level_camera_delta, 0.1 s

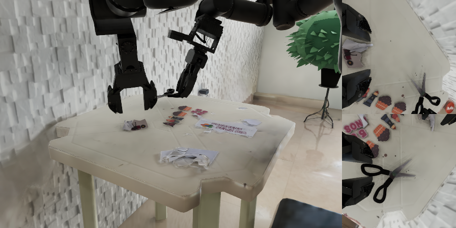R 38 264 962, -39 92 -9, -22 0 97, 31. L -114 267 772, -3 91 42, 98 -7 21, 66. Camera 305, 0 34 94, 100 0 0

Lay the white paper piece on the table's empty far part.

R501501502500500500475 L504507492500500503516
